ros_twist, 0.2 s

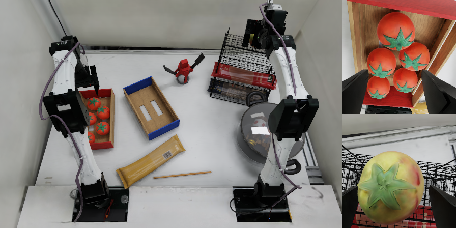R 584 -321 256, 83 -14 -53, -16 -99 1, 87. L 412 396 120, 9 2 -100, 28 -96 1, 69. Camera -155 46 951, 49 -1 -87, 0 -100 1

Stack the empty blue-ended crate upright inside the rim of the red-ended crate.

right_twist: {linear: {x: -0.057, y: 0.012, z: 0.042}, angular: {x: 0.01, y: 0.00, z: 0.00}}
right_gripper: {position: 0.088}
left_twist: {linear: {x: 0.000, y: 0.000, z: 0.000}, angular: {x: 0.00, y: 0.00, z: 0.00}}
left_gripper: {position: 0.068}
